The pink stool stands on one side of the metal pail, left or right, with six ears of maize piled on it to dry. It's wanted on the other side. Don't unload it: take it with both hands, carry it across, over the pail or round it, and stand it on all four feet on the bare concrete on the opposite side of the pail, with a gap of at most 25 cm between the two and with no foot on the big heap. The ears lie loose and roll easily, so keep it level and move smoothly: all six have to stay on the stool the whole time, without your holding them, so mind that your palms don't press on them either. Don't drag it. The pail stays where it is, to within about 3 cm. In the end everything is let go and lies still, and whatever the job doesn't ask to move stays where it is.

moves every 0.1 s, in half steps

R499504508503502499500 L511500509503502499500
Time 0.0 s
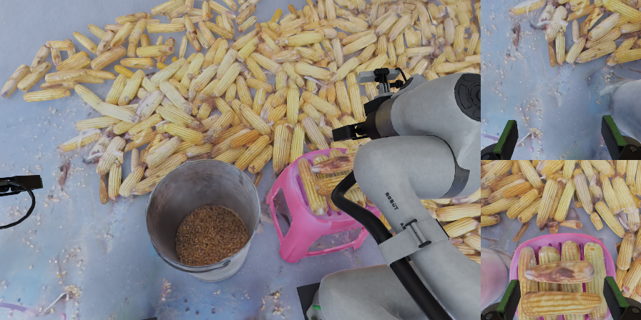C560 R565651359491588546598501519085e577605210 L377649323493588547599499517086e418606179

R499510519504504500500 L524502516504504500500
R496522546510510498500 L558504542512512496500
R494536567512514496500 L592508565519518495500
R495552591515520495500 L627514586525526493500
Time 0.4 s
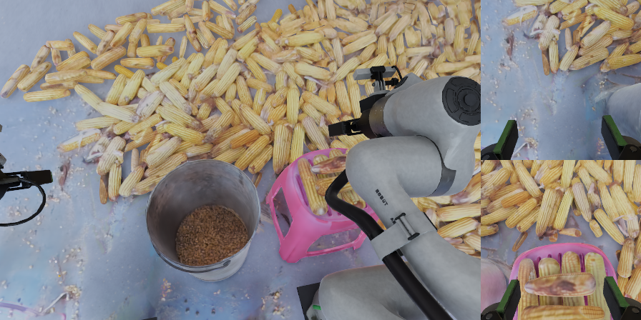C560 R564653365492586551599500516085e576601213 L383649329496585553599497512086e415605180

R499562606516524494500 L647516594525528491500
R509568614514526493500 L656518598525530491500
R513570618512526492500 L658516599524530490500
R519568621509524493500 L657518596522528490500
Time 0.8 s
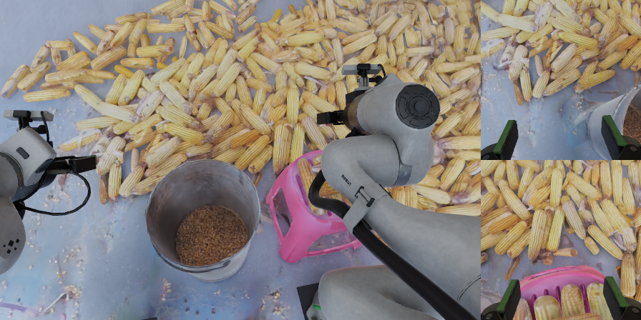C560 R563662380500581558600497504085e569590228 L405650343508576564600494495086e405599185

R520566623509524493500 L656518593520528489500
R523562627508522497500 L655518591517530490500
R524560629505522498500 L655518591515530489500
R528560631504520502500 L657514592515532491500
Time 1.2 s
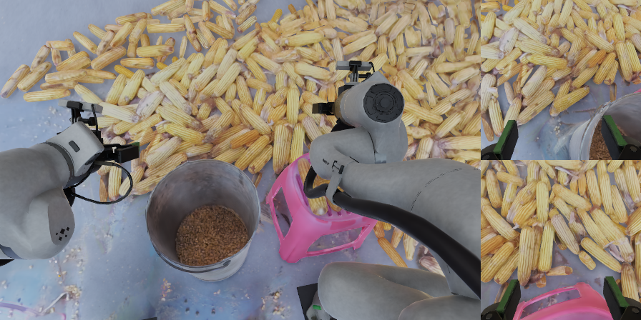C560 R566671396509578561600495493085e562581251 L428653355521569570597491479086e396589201

R532560630501520503500 L654512593512532492500
R537560628500518506500 L655512591509534493500
R543560626499516508500 L654512588508534492500
R549558622497514512500 L654510582507534494500
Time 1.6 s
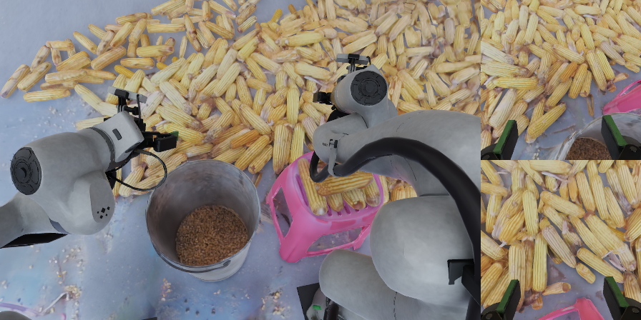C560 R572680411513579559599496484085e561579274 L451654366537564568592488462086e390581224

R554558616496512516500 L654510577504532495500
R556554604494510519500 L652510568503532499500
R557550591491508522500 L648506560500532500500
R557546571490504524500 L647506546497532503500
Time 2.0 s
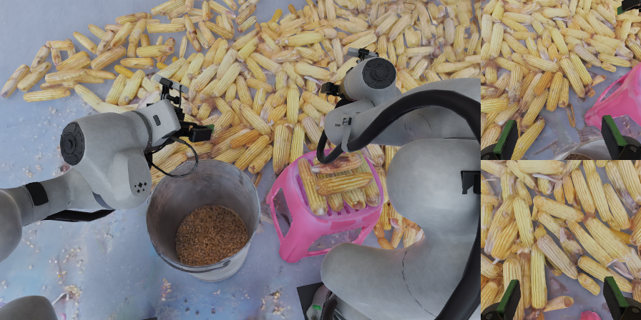C560 R581688424510582556597504477085e571581291 L473657374549563560584486447086e392579245

R555542555488500523500 L648504534492534503500
R554538536487498525500 L653506512485538509500
R555534523487496527500 L658508495482540512500
R555532508488494530500 L653514462479540524500
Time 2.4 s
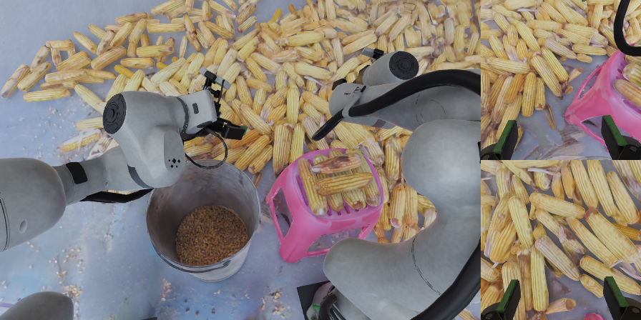C560 R590695429499586551596515476085e579584298 L496660374556570545573484434086e402580255

R556530495488492534500 L647520438478540532500
R555526477490490539500 L621530414482534542500
R554524464490488544500 L595538397489526547500
R549518449495488548500 L566544393500520548500
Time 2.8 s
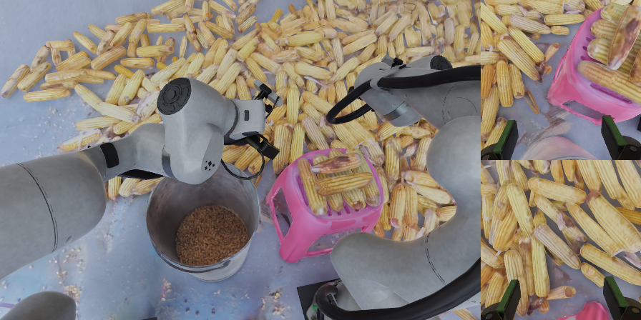C560 R600700424481587545592532476085e589586298 L515665360547583529562493422086e414580255

R545514439499488549500 L544544395507516544500
R537508427503488551500 L523544408515512541500
R530504417504488552500 L511544416521510537500
R523500408507488551500 L500544426526510532500
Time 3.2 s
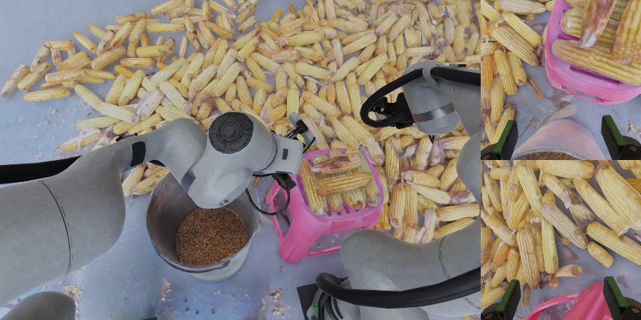C560 R607704411458580542582554480085e597587293 L521672347530589534554514417086e416580253

R519498402510490550500 L498542432529510529500
R513498395510492548500 L495538439530510526500
R510500389510494548500 L493536443533510525500
R505500385511494546500 L493536449536510524500
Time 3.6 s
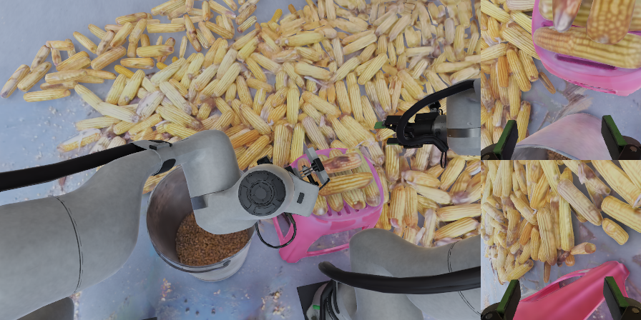C560 R611704395437565543566574485085e604589286 L523679338520585548545536418086e418580251

R504500382513496547500 L495536455536510522500
R502498382514498545500 L497534462539512521500
R500498381516500546500 L498536469540512519500
R497496382516500544500 L498536473542512520500
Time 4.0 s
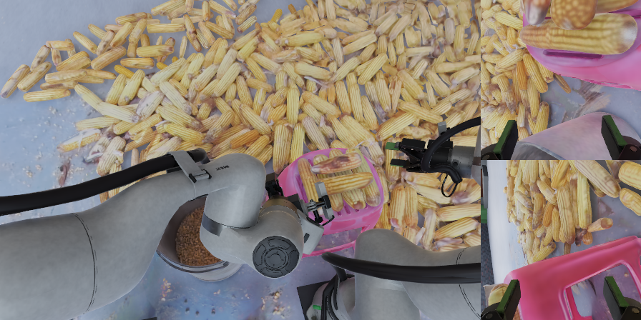C560 R612706376424547545547587490085e610591279 L523684332515576564534557425086e420580250

R496494381516500544500 L499536476542514518500
R493494382517500542500 L502534479542514518500
R490496383516500539500 L504534480543516516500
R490498394514500534500 L508532482545516517500
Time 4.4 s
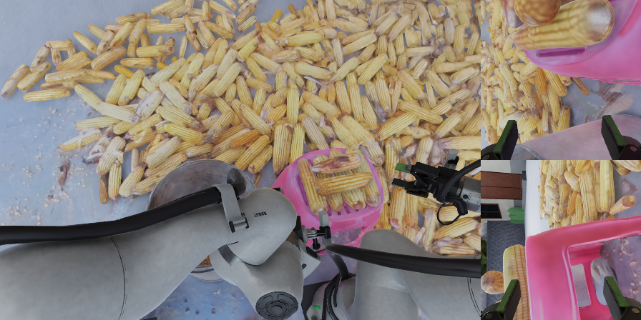C560 R612706359417526549527596496085e617595272 L524690329514562577521575437086e426581249

R489496402513500531500 L510530482546518515500
R490496420512498524500 L511530483546520515500
R490494431510498522500 L512530486546520515500
R491494449509498515500 L512530488546522515500
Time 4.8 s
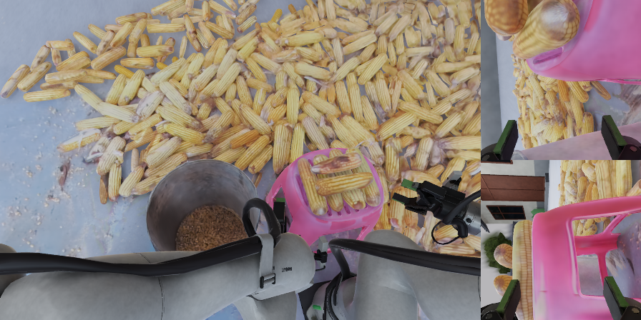C560 R612706348415512551514599500085e621599266 L525695328518544588508588454086e434584247

R490492461507498509500 L514530488546524515500
R492492473505496504500 L514532488546526515500
R493492480 L516532487546526515500
R494492484 L515528489542524513500
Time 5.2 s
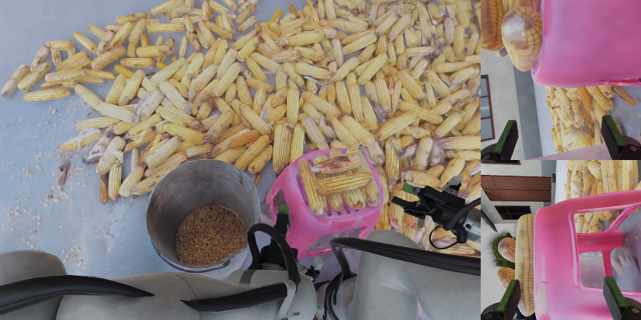C560 R611706346414508551511599501085e623600264 L527701327526525593495597475086e443588246

R495492485 L515526489538524512500
R495492485 L515520491533520509500
R495494485 L512514492527518507500
R496494488 L510508491520514504500
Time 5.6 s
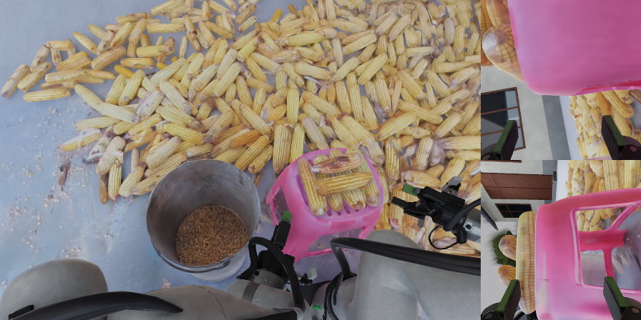C560 R610706345414508550510599502085e623600264 L528705327534513593487599491086e451593244

R499496491 L508502490516512502500
R500496494 L506496490511508500500
R502496496 L505492489506506500500
L505490489504504500500
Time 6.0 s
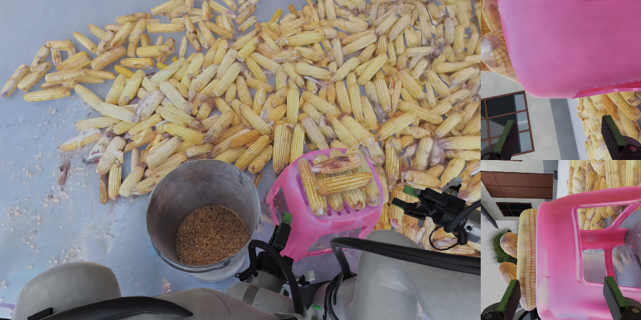C560 R611705344413508550510599503085e623600264 L529706327536510593485599495086e454594244

L504490491
L504490491
L502492490
L499494493
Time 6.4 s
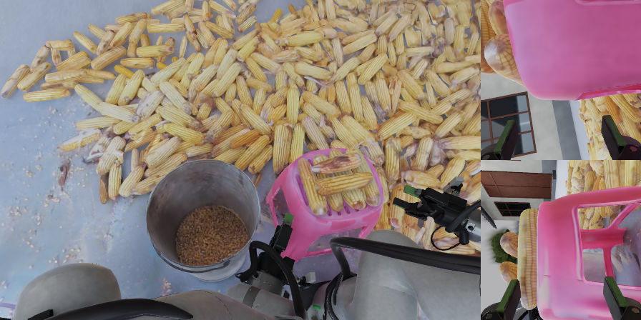C560 R611705344413508549511599503085e622599265 L530705326537508593486599497086e454594243

L498496495
L496498498
L496498500
L496496500
L498496499
L498496499
hold
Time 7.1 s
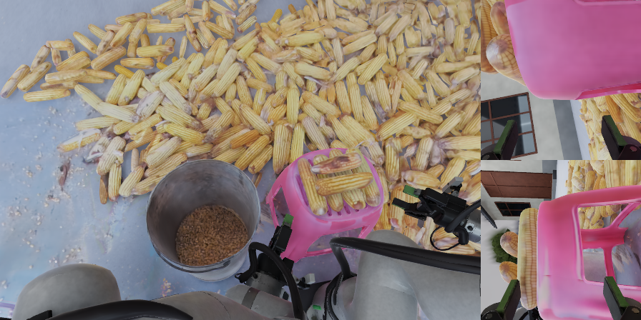C560 R610705344413508549511599503085e622599265 L529705326537508592486599498086e454594243

hold
hold
hold
hold
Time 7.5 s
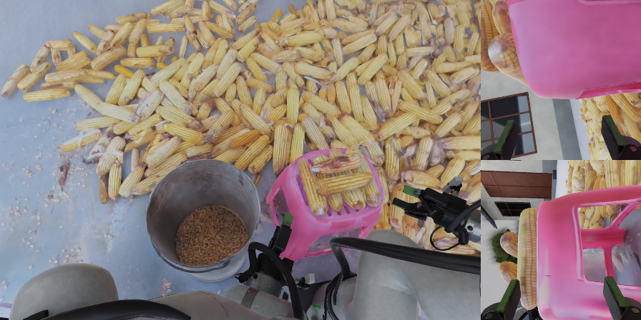C560 R610705344413508549511599503085e622599265 L529705325537508592486599498086e453594243

hold
R493502501 L503502508
R485502505 L506500516498502499500
R478502506500502500500 L510500524
R472502510 L512500533
R472502516 L514502538
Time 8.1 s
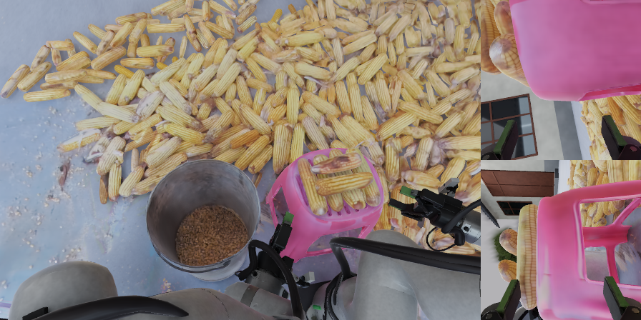C560 R607705343413507549509600503085e622599265 L530704327539507592486599498086e453594244

R472502521499506497500 L517504542
R472504525500506496500 L519508543
R472504525500504496500 L521512543
R471506527500504496500 L521516543
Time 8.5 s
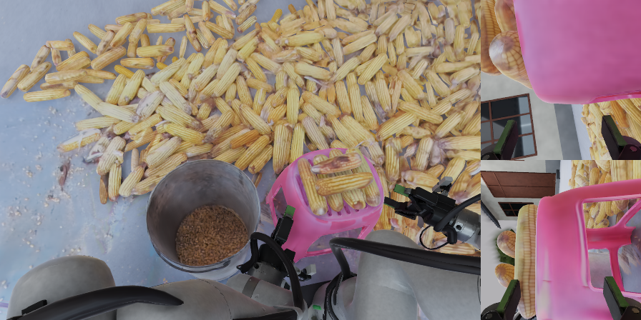C560 R603705345413506549508600503085e621598266 L531702331539507592487599498086e453594246

R473506528500504496500 L523520544
R473506528500504496500 L525522545
R475506529498504495500 L525524545
R475506529498504495500 L525526545
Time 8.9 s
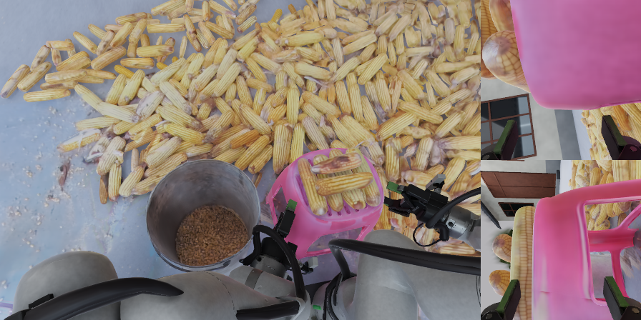C560 R599706347413506550508600503085e620598267 L533702335538507592487599498086e454595247

R474506526498504495500 L525526545
R474506526 L525526545
R474506526 L526526546
R477506525 L523524542
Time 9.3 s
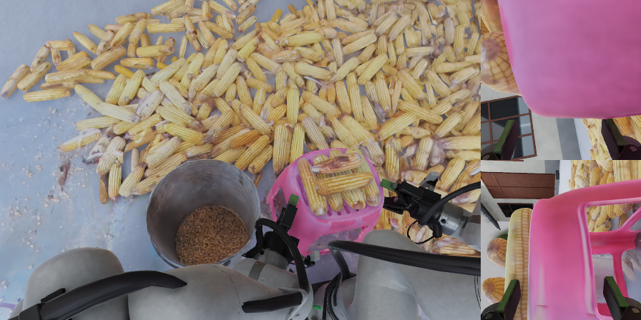C560 R595706350413506550509600502085e620597269 L534703339538507592487599498086e456596249

R481504525 L522524540
R488504519 L523522533
R494504515 L521520528
R498502514 L517520522
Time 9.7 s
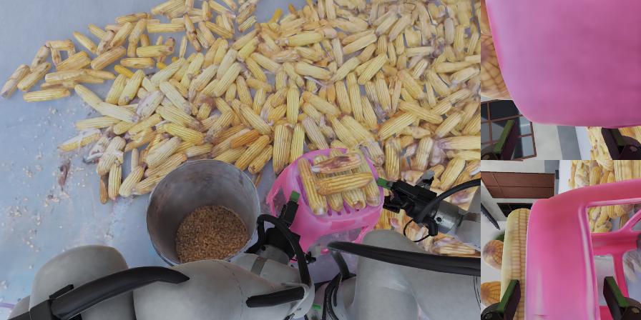C560 R593706351413506550509600502085e619597269 L535704342538507592487599498086e457597250

R501502513 L514518519
R501502513 L513518516
R500502511 L513518516
R497502507 L509518515
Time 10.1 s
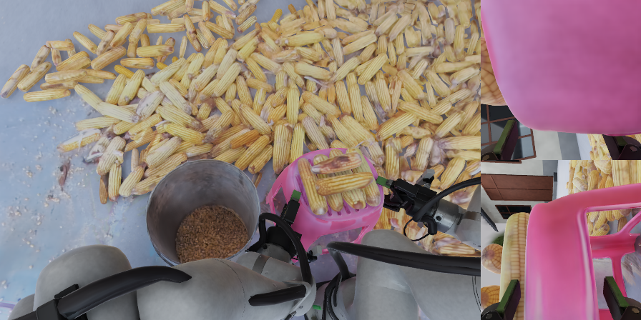C560 R594707352414508551510599502085e619596270 L536704343538508592487599497086e458598250

L506514511
L504510506
L502504501
hold
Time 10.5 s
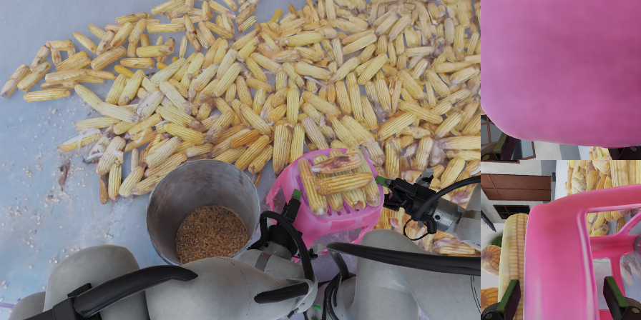C560 R593707352414509551511599502085e618596271 L537706344538508592486599497086e460600251

L499496497
L499496497
L497496497
L497496497
L497496497
L497496497
L497496497
L497496497
R503500499502500501460 L497496497500502500460
R503500499502500501460 L497496497500502500460
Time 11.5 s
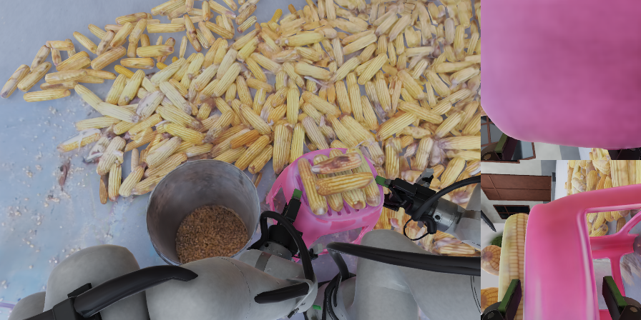C560 R593707352414509551511599502079e618596271 L537706344539508592486599497079e459600251

R503500499502500501460 L497498497500500500460
R503500499502500501460 L494498498500500500460
R503498499501500503460 L497496501502500501460
R502498501501500503460 L497496501502500501460
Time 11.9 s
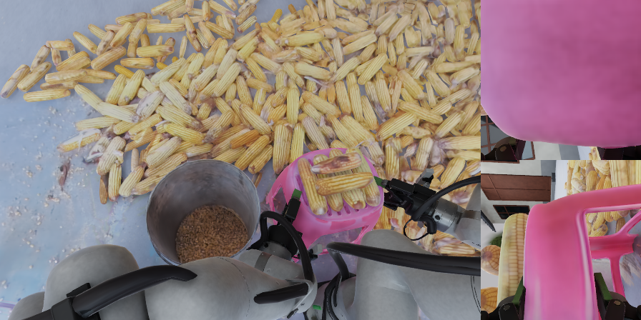C560 R593707352414509551511599502065e618596270 L537706344539509592486599497067e459600251

R502498501501500503460 L497496501502500501460
L497496501
L497496501
L497496501
L497496501
R500492500 L497490501
